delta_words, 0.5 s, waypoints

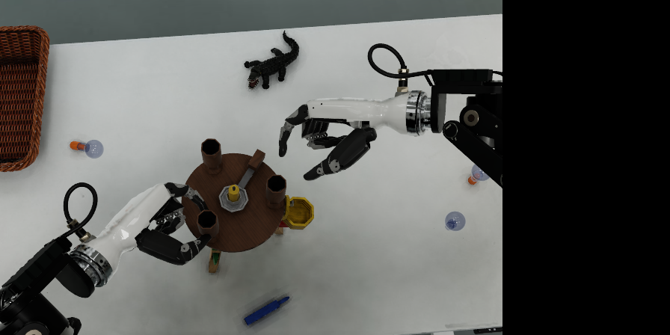R 60 695 285, -73 13 -67, -67 4 74, 39, tips -66 115 169, -74 176 184, -68 118 134, -87 121 123, -107 124 112. L -60 733 215, 95 31 0, -3 9 100, 24, tips 29 114 189, 31 175 200, 38 127 148, 59 132 142, 80 136 135. Camera 931, 0 93 38, 100 0 0

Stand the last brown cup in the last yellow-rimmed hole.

R right 0 tipaway 0 open 5t500501500i500500500 L left 2 near 1 tipaway 0 open 20t500498500i499509500m500500500l500500500
